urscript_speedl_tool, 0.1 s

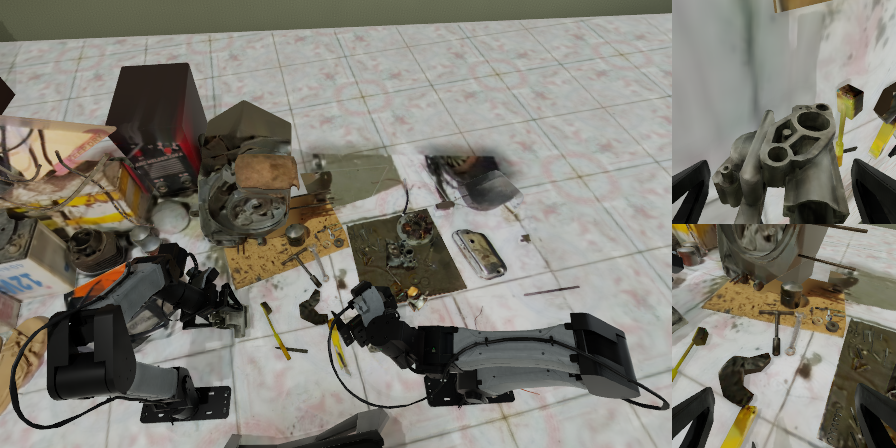R 21 785 322, -55 40 74, 78 -7 62, 97. L -302 880 331, 52 85 -5, 84 -50 21, 97. Camera 929, -2 82 57, 100 2 0

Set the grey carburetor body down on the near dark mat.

speedl(in_tool([0.000, 0.000, 0.000, 0.00, 0.00, 0.00]), a=5) # right
rq_move(1) # right
speedl(in_tool([0.000, 0.000, 0.000, 0.03, 0.04, 0.05]), a=5) # left
rq_move(1) # left
